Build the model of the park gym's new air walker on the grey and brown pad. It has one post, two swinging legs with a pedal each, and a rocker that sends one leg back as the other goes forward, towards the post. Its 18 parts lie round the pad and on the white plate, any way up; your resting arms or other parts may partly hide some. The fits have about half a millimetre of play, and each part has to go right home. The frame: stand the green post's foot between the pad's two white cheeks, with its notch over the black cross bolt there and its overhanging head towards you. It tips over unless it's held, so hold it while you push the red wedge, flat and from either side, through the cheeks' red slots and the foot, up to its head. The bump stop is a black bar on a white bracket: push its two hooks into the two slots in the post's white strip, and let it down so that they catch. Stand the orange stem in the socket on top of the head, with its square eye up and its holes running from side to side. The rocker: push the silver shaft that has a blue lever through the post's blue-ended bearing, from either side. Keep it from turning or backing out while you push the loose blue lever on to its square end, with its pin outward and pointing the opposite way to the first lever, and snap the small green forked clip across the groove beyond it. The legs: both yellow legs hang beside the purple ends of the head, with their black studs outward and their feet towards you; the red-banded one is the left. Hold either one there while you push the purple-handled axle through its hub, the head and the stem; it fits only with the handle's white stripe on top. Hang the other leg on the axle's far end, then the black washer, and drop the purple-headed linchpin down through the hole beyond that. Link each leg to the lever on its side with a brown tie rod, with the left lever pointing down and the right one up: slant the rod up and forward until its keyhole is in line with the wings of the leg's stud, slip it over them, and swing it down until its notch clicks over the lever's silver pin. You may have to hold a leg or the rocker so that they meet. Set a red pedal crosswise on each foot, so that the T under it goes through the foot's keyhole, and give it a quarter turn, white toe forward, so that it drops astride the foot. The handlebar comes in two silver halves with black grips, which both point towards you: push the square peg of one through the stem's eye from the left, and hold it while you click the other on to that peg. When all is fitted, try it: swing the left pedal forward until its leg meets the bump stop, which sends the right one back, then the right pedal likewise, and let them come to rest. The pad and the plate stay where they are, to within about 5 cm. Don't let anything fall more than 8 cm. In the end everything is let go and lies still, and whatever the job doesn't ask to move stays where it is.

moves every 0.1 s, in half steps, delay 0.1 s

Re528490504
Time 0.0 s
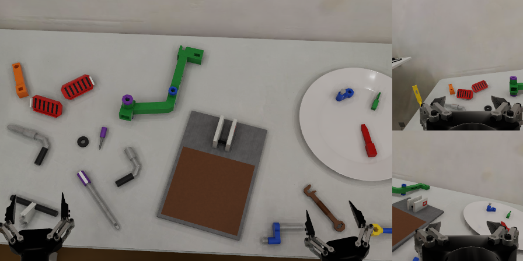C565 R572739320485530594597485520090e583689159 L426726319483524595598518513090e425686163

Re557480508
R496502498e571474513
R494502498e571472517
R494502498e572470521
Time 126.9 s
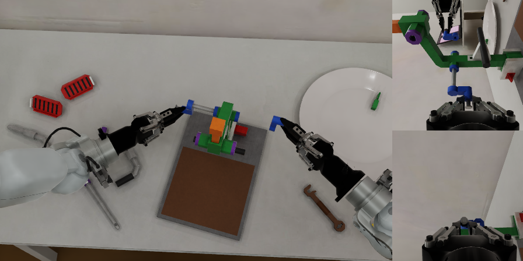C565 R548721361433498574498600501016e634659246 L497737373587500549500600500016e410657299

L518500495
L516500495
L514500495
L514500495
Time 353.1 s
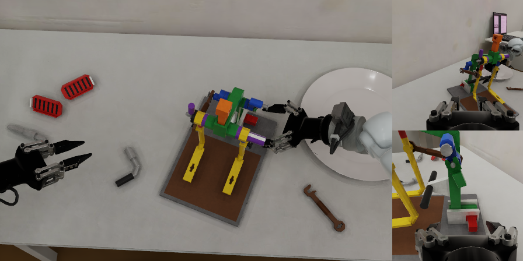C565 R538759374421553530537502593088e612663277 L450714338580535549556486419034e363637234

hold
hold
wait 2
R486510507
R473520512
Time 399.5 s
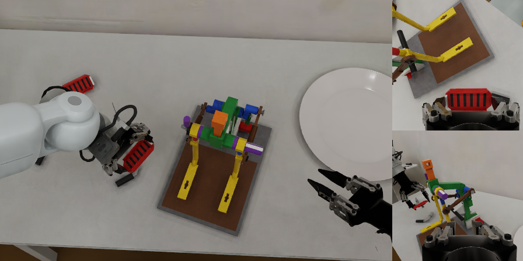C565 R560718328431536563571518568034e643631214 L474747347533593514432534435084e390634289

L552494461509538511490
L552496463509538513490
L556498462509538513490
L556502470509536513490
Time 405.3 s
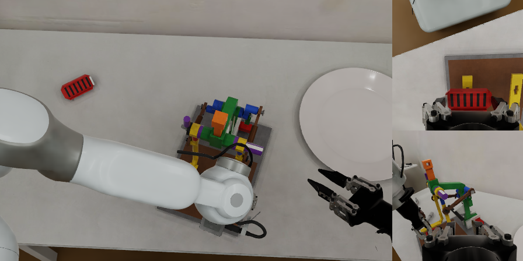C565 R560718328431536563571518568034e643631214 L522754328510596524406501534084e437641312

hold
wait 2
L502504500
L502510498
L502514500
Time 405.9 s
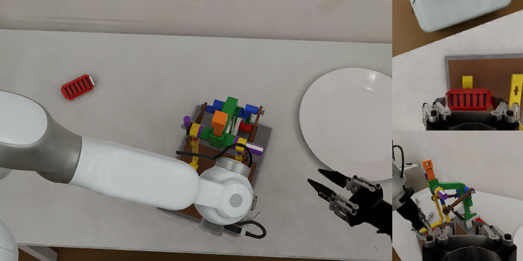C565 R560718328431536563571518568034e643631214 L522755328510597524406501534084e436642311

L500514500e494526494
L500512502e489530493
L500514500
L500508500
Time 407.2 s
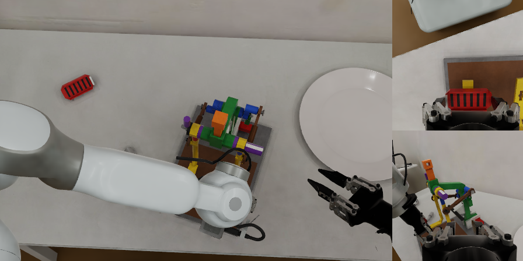C565 R560718328431536563571518568034e643631214 L522759328510596524406501534084e436647310

L500500498500500500514
L500500498500500500506
L500500498500500500506
hold
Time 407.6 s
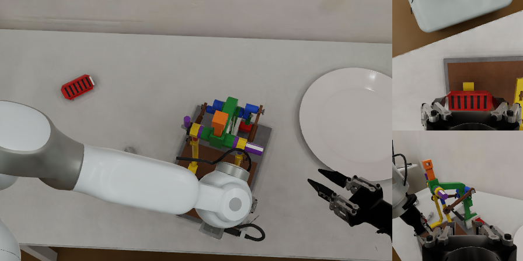C565 R560718328431536563571518568034e643631214 L522760328510597524406501533088e436648310

hold
hold
hold
L498482496
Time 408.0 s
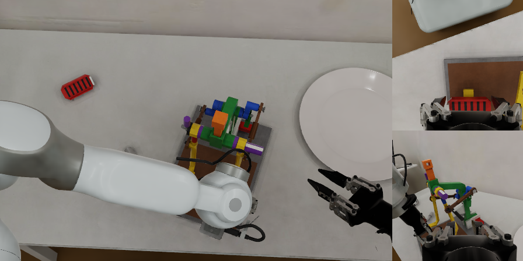C565 R560718328431536563571518568034e643631214 L522760328510597524406501533089e436647310

L495464492
L497450490502504498500
L497446490504508498500
L497466492508520493500e461488493
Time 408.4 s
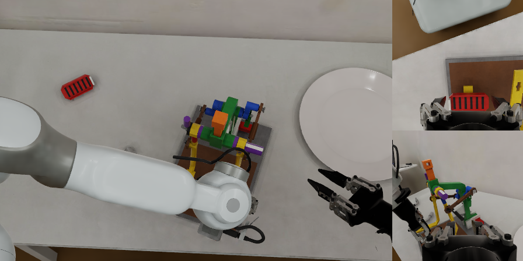C565 R560718328431536563571518568034e643631214 L522753326510596525406501535089e433644310

L500486498511530489500e451496489
L493500492511532487500
L495500492511534489500
L494498496511534489500
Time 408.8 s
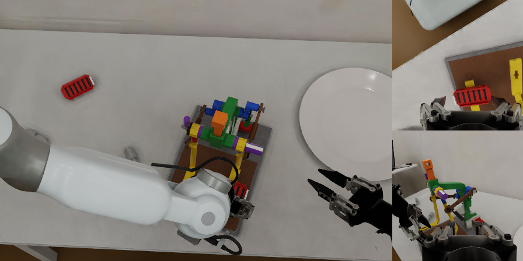C565 R560718328431536563571518568034e643631214 L522749326524592530416504554089e424642309

L496496500511534489500
L492496501509536489500
L492496501509536489500
L490496505507534491485
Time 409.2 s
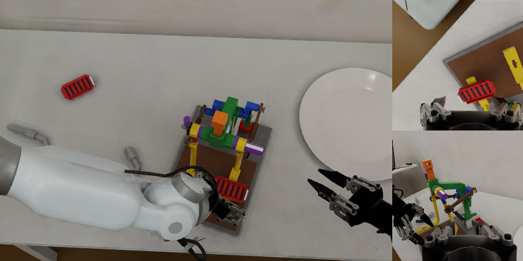C565 R560718328431536563571518568034e643631214 L523748325540587528434506575089e416638306

L492498503507534491485
L491496511507534491472
L489500511507536491480
L489498517507536491488
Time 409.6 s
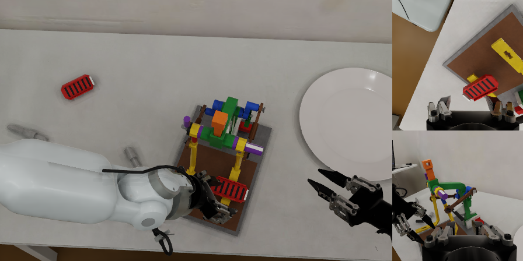C565 R560718328431536563571518568034e643631214 L523747324553582520457506590065e411634304

L487502515505534492500
L487502519505534492500
L485504517505534492500
L485504521508534493500
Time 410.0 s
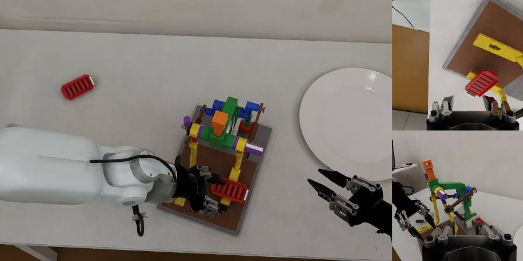C565 R560718328431536563571518568034e643631214 L522747325563577506484505599058e409631303

L485504517506536494500
L487502517506536494500
L485504521506536494500
L487504517506534494500
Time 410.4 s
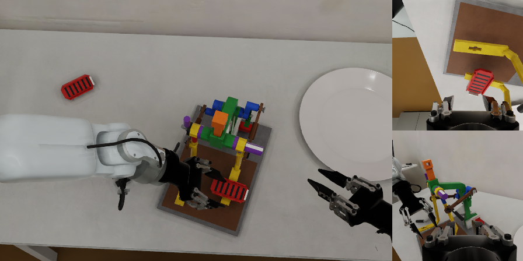C565 R560718328431536563571518568034e643631214 L520747325567573491511502599058e412631304

L487506517506532494500
L489506513504524496500
L491504513502516498500
L495502508502508500500
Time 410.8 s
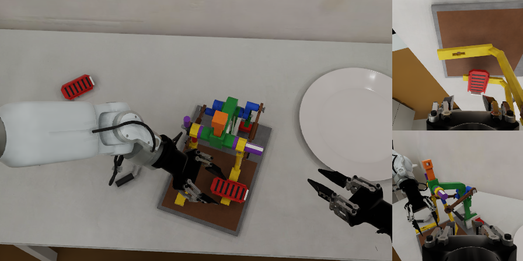C565 R560718328431536563571518568034e643631214 L518747327568570478532499595058e416632306

L497502508
hold
hold
hold
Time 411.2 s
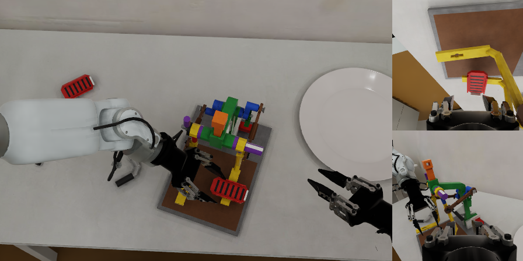C565 R560718328431536563571518568034e643631214 L518747327567571477534498594058e417633307

hold
hold
hold
hold
L508510505506500500500
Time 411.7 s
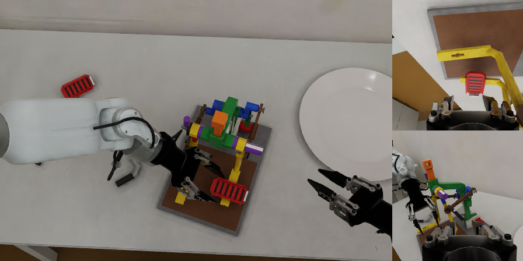C565 R560718328431536563571518568034e643631214 L518747328567571477534498594058e417633307

L519518511510500497500
L526526506512500495500
L522526507510500497500
L518520501506500498500
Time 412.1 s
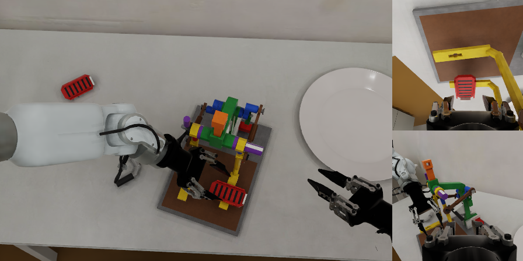C565 R560718328431536563571518568034e643631214 L521751330568571483534490594058e419635307

L516516501
L514516497
L514512497
L508508499
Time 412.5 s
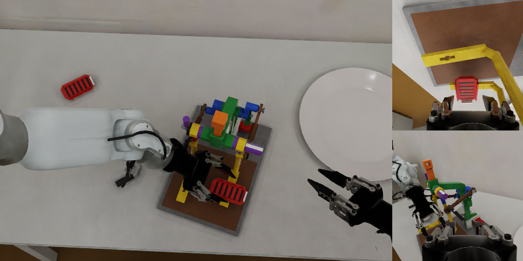C565 R560718328431536563571518568034e643631214 L524754330569571484534488593058e421638308

L508508499
L510510497
L514510495
L510508497
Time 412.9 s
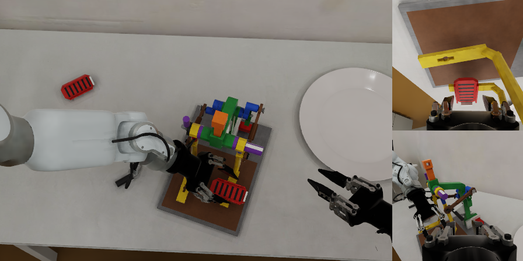C565 R560718328431536563571518568034e643631214 L526756330569571484534488593058e423639309

L506504500
L502500500
L502500498502498500460
L502500498500498500460
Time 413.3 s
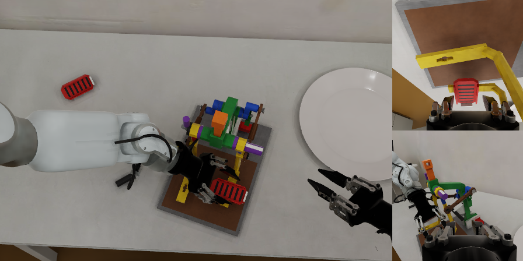C565 R560718328431536563571518568034e643631214 L527757330569571485534488593053e424640309

L498500496500500500460
L498500500500500500460
L498500502500500500460
L500500500500500500460
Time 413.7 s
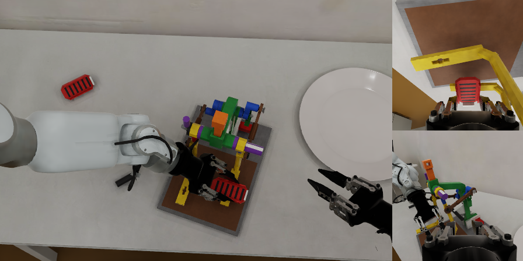C565 R560718328431536563571518568034e643631214 L527757329569571485534488593042e424640309

hold
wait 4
L500502500502502500490
hold
L500502500502504500490
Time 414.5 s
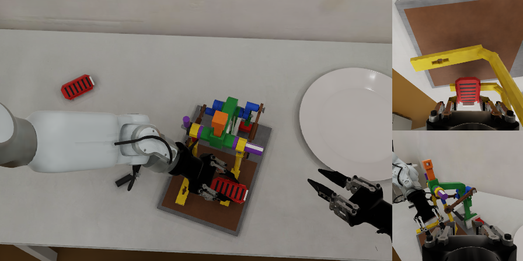C565 R560718328431536563571518568034e643631214 L527757329569571485534487593042e424640309

L498502502502500498490
L498502502502494498490
L498502500500488498490
L500502496498488498490
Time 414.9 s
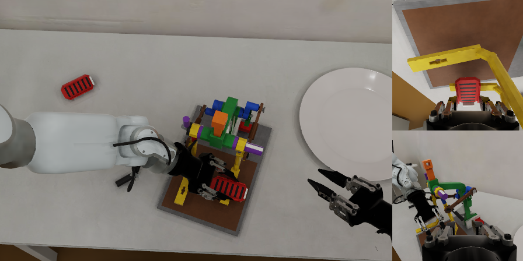C565 R560718328431536563571518568034e643631214 L527757330570570487531486594042e423640308

L500500496498488498490
L502502498498488498490
L502502498500488498490
L500500498500488498490
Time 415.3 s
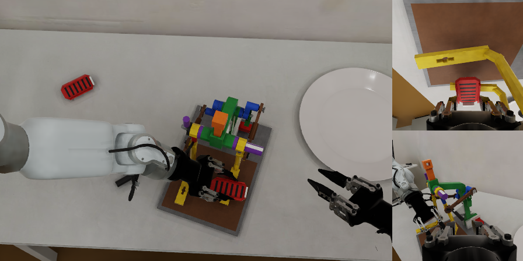C565 R560718328431536563571518568034e643631214 L527757331572569493522486596042e420640308

L500500496498488498490
L502500496498488498490
L502500498498482498490
L500500498498478498490
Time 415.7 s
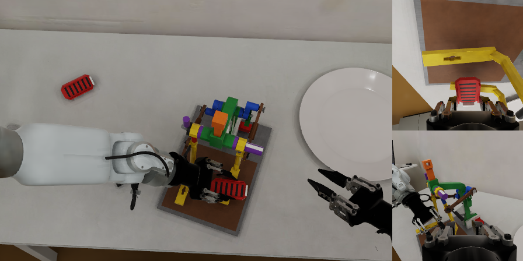C565 R560718328431536563571518568034e643631214 L527757331573569500513486598042e418641306

L500500496498472496490
L500500498498466494490
L502500496498464494490
L502500496498464494490
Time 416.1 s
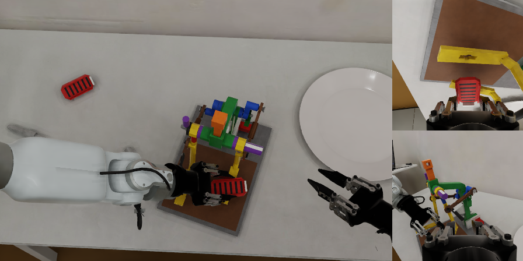C565 R560718328431536563571518568034e643631214 L527757333572567516490487599042e414643304

L502500494496464494490
L502500494496464494490
L502500496498464494490
L502500496498464494490
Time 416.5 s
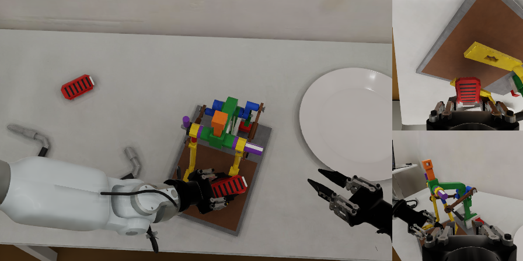C565 R560718328431536563571518568034e643631214 L527756334568565535463489592042e411649302

L500500496496462494490
L502500494496462494490
L502500494498464494490
L502500496498464494490
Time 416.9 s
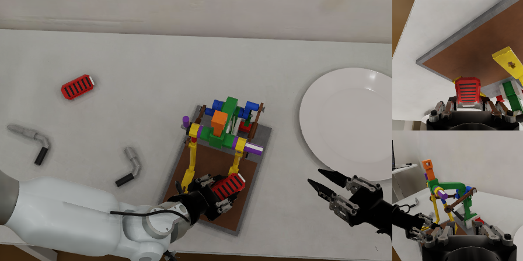C565 R560718328431536563571518568034e643631214 L526756335558563552439492579042e412657300

L502500498496464494490
L504500496496464494490
L502502498498464494490
L502502498498464494490
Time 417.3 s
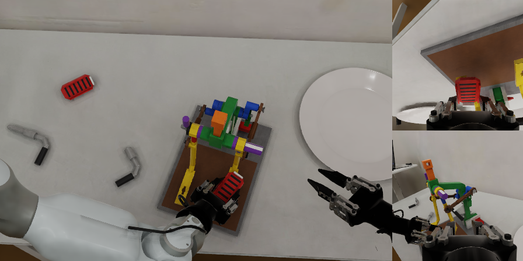C565 R560718328431536563571518568034e643631214 L525756335544563564420495560042e417665299

L500502500498470496490
L500502500498478496490
L498502502500484498490
L498504502500488498490
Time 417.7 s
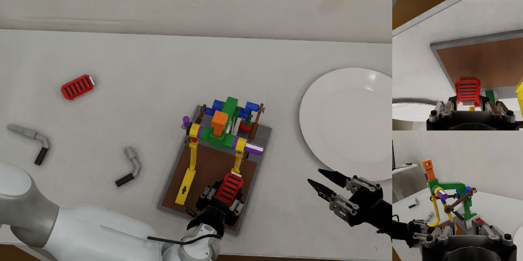C565 R560718328431536563571518568034e643631214 L525756335533563571410498544042e423672298

L500502500500492498490
L498502502500492498490
L500500502500490498490
L500500502500490498490
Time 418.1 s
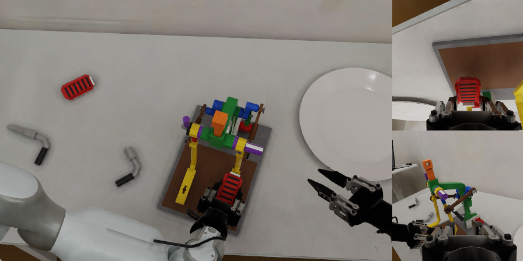C565 R560718328431536563571518568034e643631214 L525757335529562573408499538042e425674297

L502500502500492498490
L498500502500492498490
L500500502e499514492
L502502502500500500490e495510492
